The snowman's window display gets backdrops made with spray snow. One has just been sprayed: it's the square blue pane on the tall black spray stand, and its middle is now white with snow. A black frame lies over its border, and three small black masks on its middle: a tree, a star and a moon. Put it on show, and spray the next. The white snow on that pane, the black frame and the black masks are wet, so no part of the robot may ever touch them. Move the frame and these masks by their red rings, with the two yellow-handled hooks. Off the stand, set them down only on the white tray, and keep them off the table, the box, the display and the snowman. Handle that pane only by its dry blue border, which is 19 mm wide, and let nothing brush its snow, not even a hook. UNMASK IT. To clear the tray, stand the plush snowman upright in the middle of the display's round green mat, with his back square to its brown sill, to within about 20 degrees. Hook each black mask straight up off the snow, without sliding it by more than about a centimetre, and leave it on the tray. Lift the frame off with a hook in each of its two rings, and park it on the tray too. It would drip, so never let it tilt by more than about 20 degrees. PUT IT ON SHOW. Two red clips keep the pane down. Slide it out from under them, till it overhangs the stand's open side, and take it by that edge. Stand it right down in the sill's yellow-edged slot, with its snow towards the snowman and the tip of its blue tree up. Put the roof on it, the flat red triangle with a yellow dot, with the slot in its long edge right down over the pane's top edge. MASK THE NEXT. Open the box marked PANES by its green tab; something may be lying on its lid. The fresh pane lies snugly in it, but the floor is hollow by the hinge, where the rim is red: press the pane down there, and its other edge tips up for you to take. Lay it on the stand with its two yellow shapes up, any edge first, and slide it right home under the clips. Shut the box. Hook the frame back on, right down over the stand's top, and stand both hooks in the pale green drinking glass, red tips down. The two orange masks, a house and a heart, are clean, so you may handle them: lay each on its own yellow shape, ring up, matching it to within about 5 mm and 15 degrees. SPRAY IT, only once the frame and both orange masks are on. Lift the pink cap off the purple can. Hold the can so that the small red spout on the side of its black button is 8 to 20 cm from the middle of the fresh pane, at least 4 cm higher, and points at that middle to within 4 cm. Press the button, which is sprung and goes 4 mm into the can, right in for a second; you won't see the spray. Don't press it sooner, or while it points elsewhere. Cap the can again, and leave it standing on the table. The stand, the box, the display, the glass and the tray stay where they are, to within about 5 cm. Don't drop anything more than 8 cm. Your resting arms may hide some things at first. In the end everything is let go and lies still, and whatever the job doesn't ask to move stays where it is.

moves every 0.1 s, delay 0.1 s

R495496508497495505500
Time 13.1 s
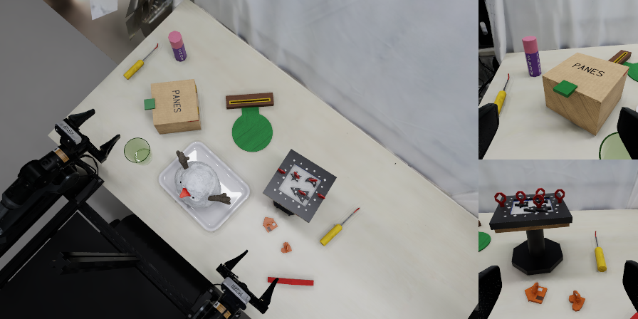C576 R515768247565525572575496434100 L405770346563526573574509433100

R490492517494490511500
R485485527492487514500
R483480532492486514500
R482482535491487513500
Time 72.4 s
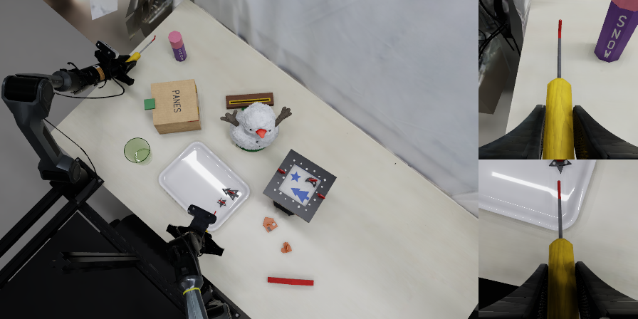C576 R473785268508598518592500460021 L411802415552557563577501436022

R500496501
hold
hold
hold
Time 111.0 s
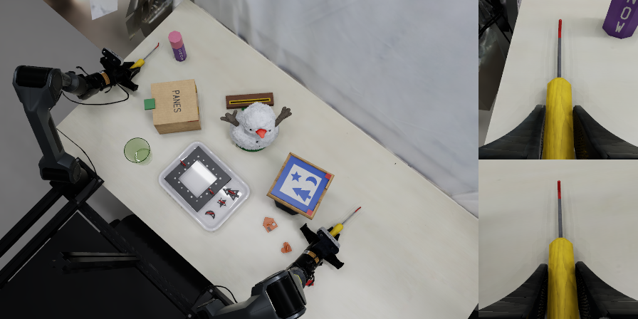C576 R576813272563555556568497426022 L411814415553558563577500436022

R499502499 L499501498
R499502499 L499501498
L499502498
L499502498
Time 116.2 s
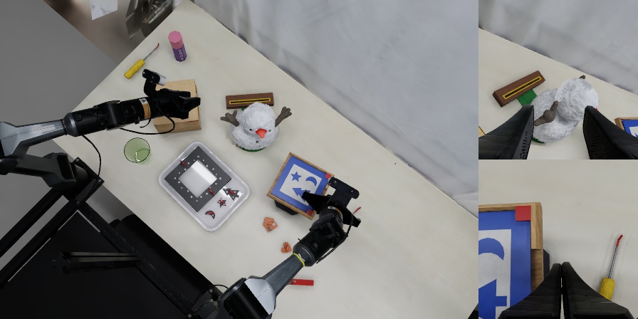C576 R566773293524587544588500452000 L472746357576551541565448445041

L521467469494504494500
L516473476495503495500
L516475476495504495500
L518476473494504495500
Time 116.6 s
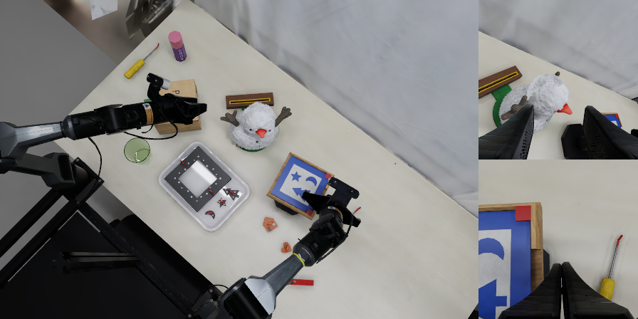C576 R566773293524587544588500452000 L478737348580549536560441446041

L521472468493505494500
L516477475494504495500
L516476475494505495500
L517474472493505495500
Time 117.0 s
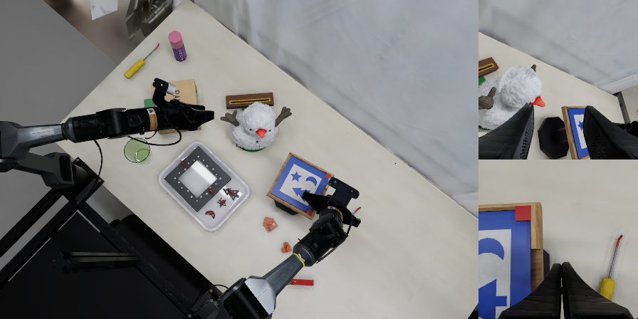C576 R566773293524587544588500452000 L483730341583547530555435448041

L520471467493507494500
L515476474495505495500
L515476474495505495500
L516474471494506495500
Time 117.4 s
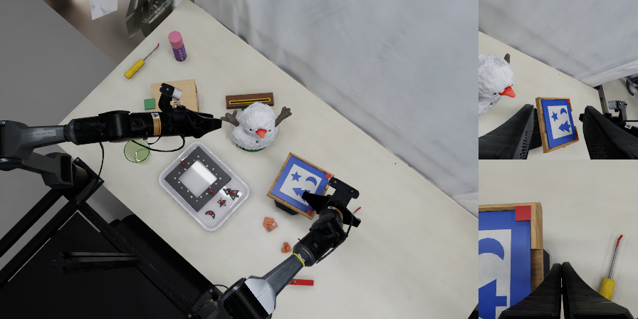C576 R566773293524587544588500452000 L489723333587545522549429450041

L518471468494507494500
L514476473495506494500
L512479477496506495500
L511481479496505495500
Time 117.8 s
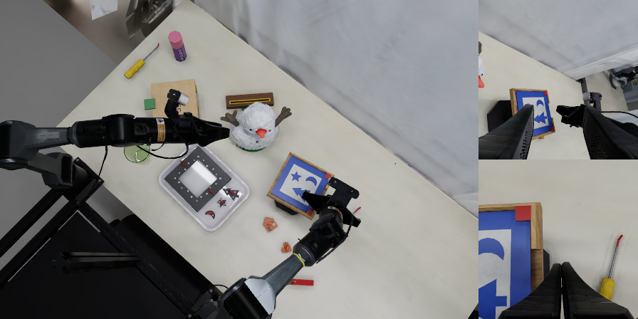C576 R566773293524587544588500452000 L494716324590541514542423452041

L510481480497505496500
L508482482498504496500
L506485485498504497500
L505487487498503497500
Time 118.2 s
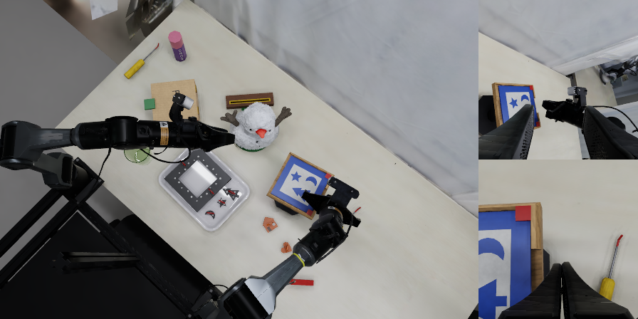C576 R566773293524587544588500452000 L497712320592538510538420453041

L505488488498503497500
L505488489499503497500
L504488489499503497500
L504488489499503497500
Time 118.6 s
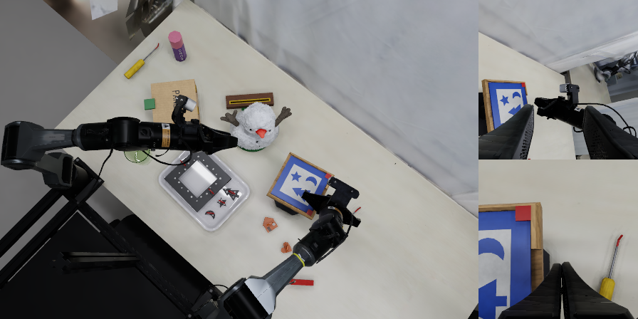C576 R566773293524587544588500452000 L499711317593537507536419454041

L503490490499503497500
L501492492
L501493494
L501492495
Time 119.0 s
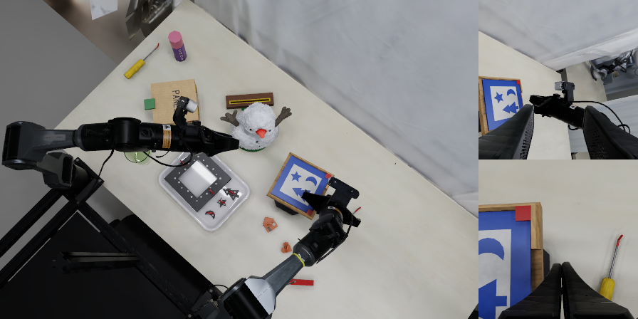C576 R566773293524587544588500452000 L500710316593537506535418455041

L501493495
L500492495
L500493496
L500495498
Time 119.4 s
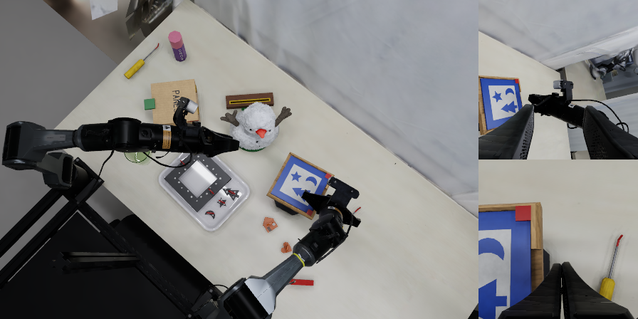C576 R566773293524587544588500452000 L500709315593536505534418455041

L500496499
L500497500
L500498500
hold
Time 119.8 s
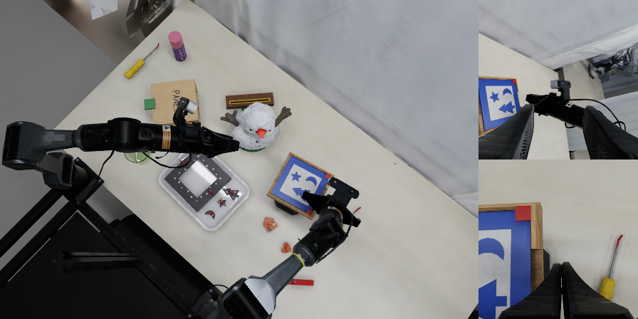C576 R566773293524587544588500452000 L500709315593535505533418454041

hold
hold
R495503504
R490505508
R488507509
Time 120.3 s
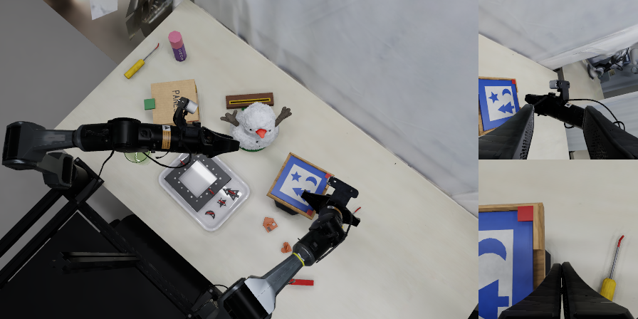C576 R565773294523587544588500453000 L500708315594535505533418454041

R490508507
R495506503
R499507500
R501509498
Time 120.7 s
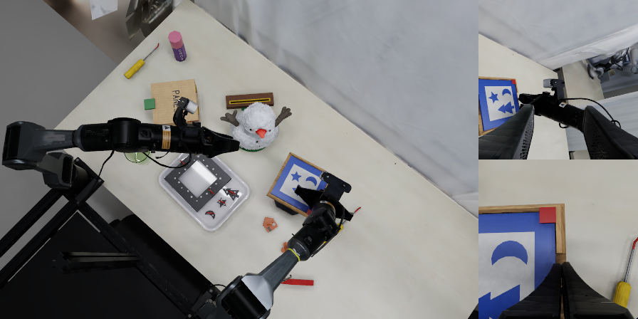C576 R561775297522587545588501453000 L500708315594535505533418454041

R501510498
R501510498
R501512498
R501512498
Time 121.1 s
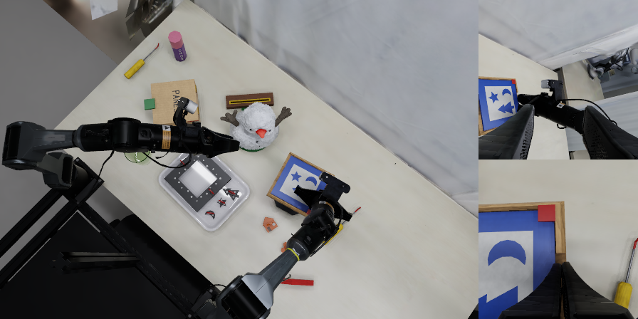C576 R561777297523586545588501453000 L500708315594535505533418454041

R501509498
R500506498
R500504498
R500504499
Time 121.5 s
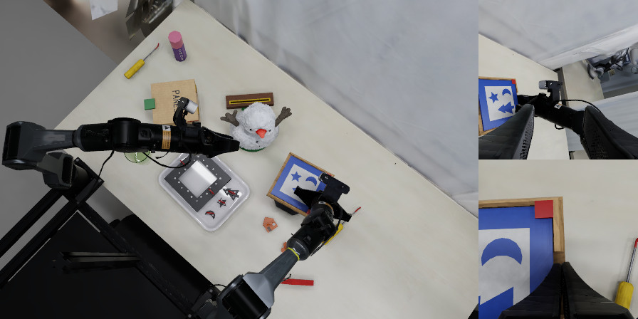C576 R561779297523587544588500452000 L500708315594535505533418454041

R500504499
R500503498
R500503498
R499503498
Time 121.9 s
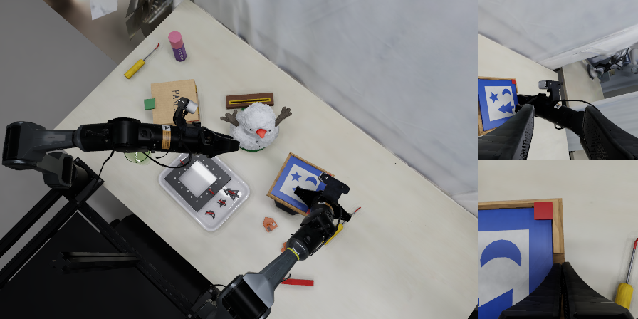C576 R562779297524586545588500452000 L500708315594535505533418454041

R499503498
R497501500
R494500501
R489500504
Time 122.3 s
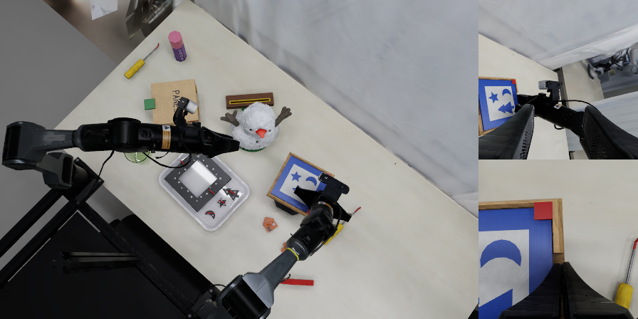C576 R562779297525586545588500452000 L500708315594535505533418454041

R483500508
R479500510
R477500511
R478500510
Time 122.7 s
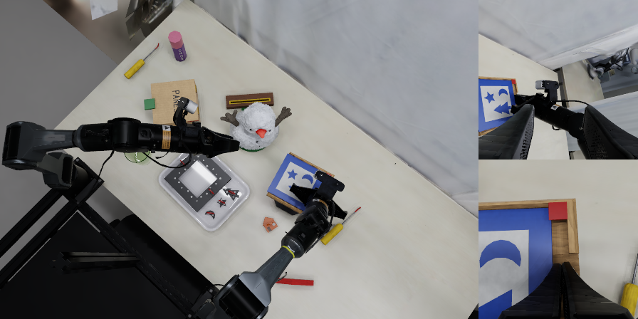C576 R558779299525586544588499452000 L500708315594535505533418454041

R480500509
R483499507
R487500504
R488500504
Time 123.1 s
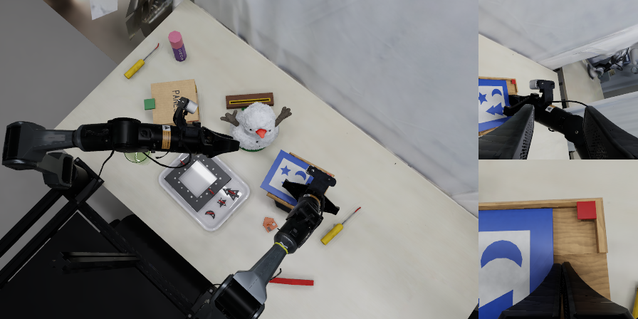C576 R553779302525586544588499452000 L500708315594535505533418454041

R488499504
R487499505
R487499505
R488499504
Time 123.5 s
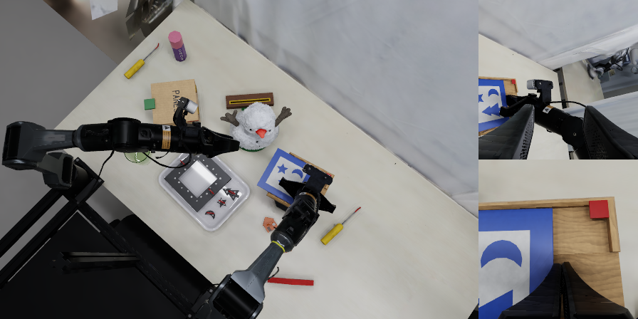C576 R551779303525586544588499452000 L500708315594535505533417454041

R491500503
R493499502
R494499501
R495499501
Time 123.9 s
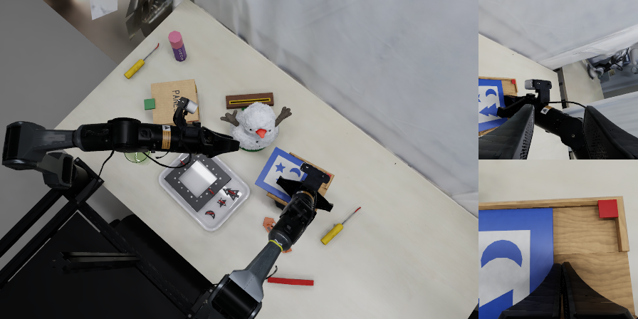C576 R550779303525586544588499452000 L500708315594535505533417454041

R495499501
R495499501
R496499500
R497500499
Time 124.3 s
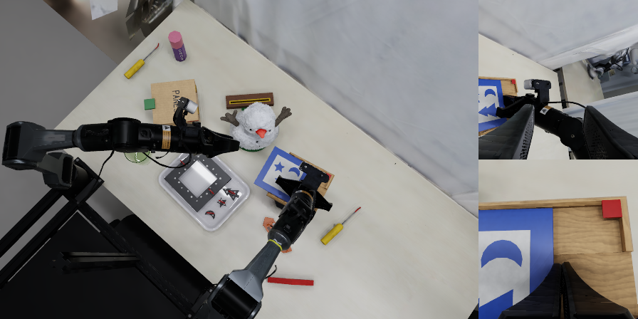C576 R549779304525586544588499452000 L500708315594535505533417454041

R498500499
hold
hold
hold
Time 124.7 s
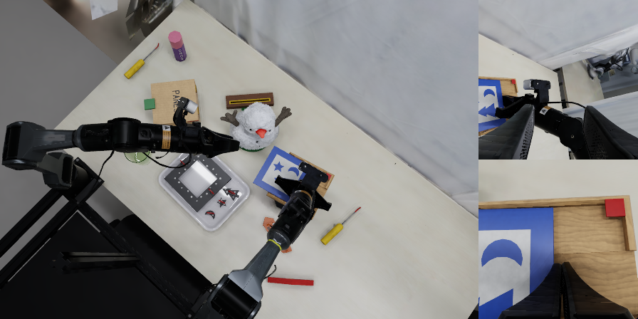C576 R549779304524586544588500452000 L500708315594535505533417454041

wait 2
R505486496
R509472494
R504465498503504500530
R499461504508507498530
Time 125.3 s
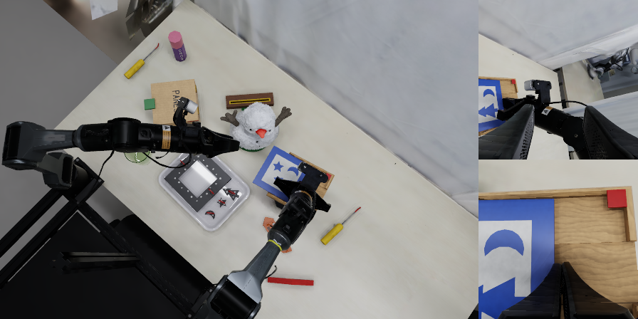C576 R547775302521589541588501453010 L500708315594535505533417454041

R489468509515513497520
R479477511518516498500
R475486511521517500500
R476490511523516501500
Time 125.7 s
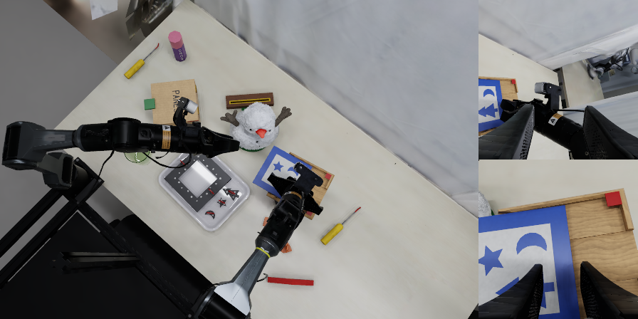C576 R541770303527584547581507442030 L500708315594535505533417454041

R479491510524515502500
R480490509525514503500
R482489508526512505500
R482489507526510506500
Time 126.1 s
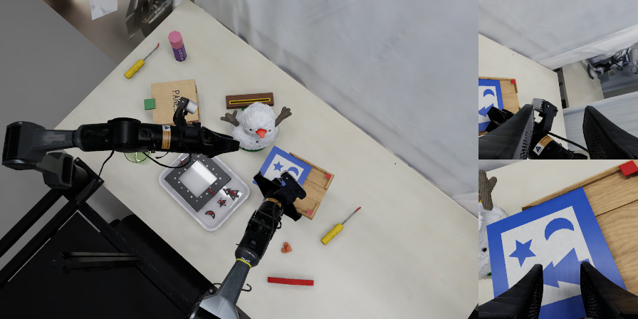C576 R531771303533573560567527430030 L500708315594535505533417454041

R484488506526509507500
R485487505526508508500
R487485503526507509500
R489484502526506510500
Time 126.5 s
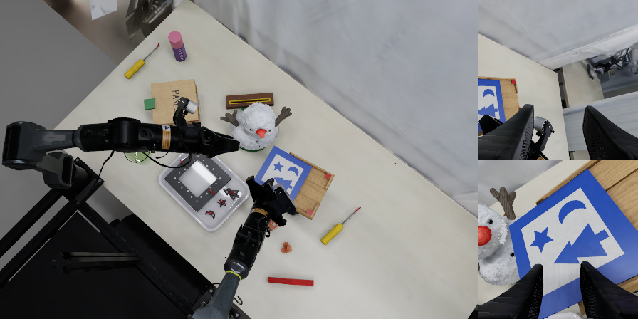C576 R525771302533562572556548433030 L500708315594535505533417454041

R489484501527506512500
R488484500526503512500
R489485498525501512500
R490485497524500513500
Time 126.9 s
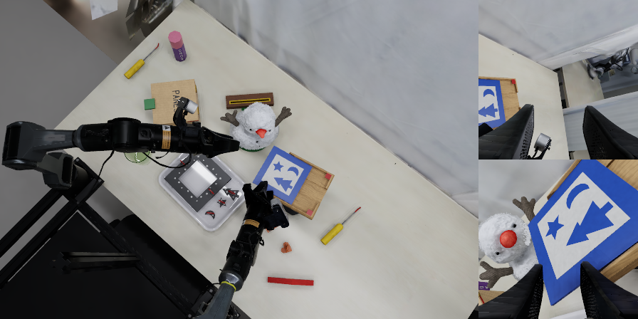C576 R521771299530550581543569442030 L500708315594535505533417454041

R489487496522498515500
R489488496521496517500
R489490495519495518500
R488492494517493519500
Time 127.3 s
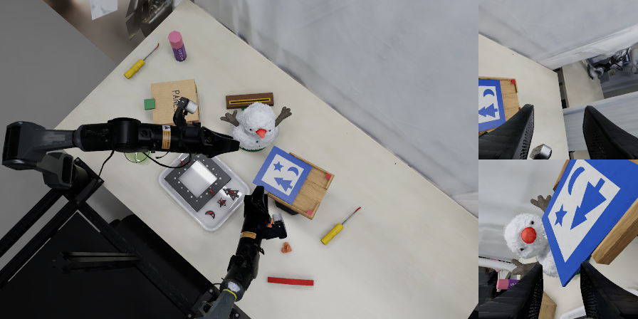C576 R518770296522538590528586457030 L500708315594535505533417454041

R489495493514493521500
R490497492512492522500
R493499499510494516500
R495500506507495510500
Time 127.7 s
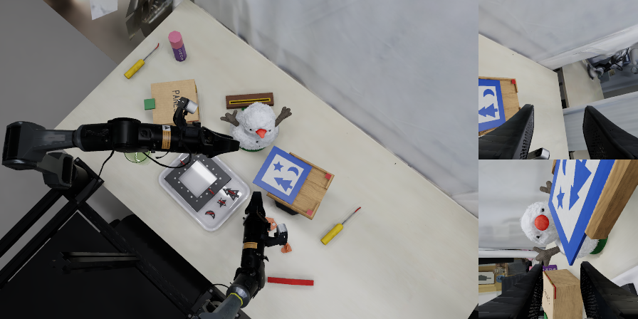C576 R515771292507530595507595470030 L500708315594535505533417454041

R499500509506497505500
R500499509505498503500
R501498510505499502500
R503497510506499501500
